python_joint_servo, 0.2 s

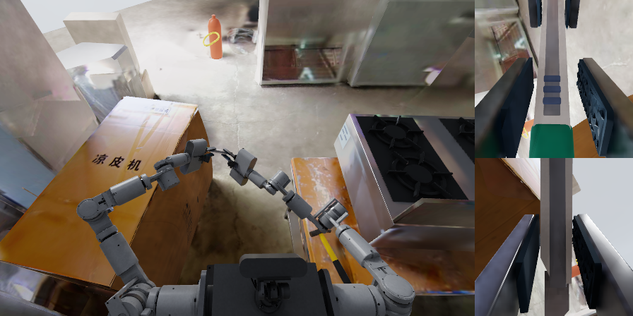R joints -28 102 44 -59 19 26 -41, 660 142 237, 75 66 -7, 39 -35 85, 20. L joints -31 55 23 -94 -89 30 61, 641 203 270, 66 -53 -53, -41 35 -85, 27. Camera -75 79 1106, 63 0 -78, -1 -100 0
right.servo_j([-0.487, 1.787, 0.771, -1.029, 0.327, 0.451, -0.724])
right.gripper.move(0.020)
left.servo_j([-0.539, 0.964, 0.397, -1.646, -1.562, 0.524, 1.062])
left.gripper.move(0.027)

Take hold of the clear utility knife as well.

right.gripper.move(0.000)
left.servo_j([-0.540, 0.963, 0.398, -1.648, -1.560, 0.525, 1.064])
left.gripper.move(0.055)
